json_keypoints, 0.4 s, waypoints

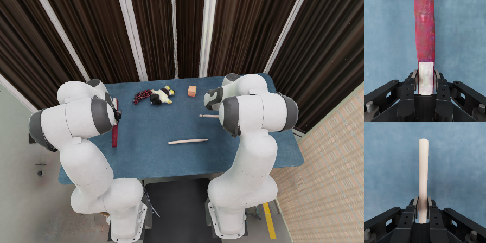R 499 -285 88, -1 1 -100, -100 7 1, 14. L 484 365 94, -1 -2 -100, -7 100 -2, 28. Camera -169 -24 1135, 52 -1 -86, -4 -100 -1
{"right": {"points": [500.3, -286.3, 207.7, 516.2, -286.4, 87.5, 482.4, -284.0, 87.8]}, "left": {"points": [485.4, 367.1, 213.7, 482.3, 388.4, 93.3, 485.6, 340.9, 94.2]}}

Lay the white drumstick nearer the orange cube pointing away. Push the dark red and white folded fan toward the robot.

{"right": {"points": [487.1, -303.0, 206.2, 496.3, -306.4, 86.2, 477.4, -298.9, 86.2]}, "left": {"points": [444.1, 390.9, 180.6, 444.1, 400.8, 60.6, 445.2, 380.8, 60.6]}}
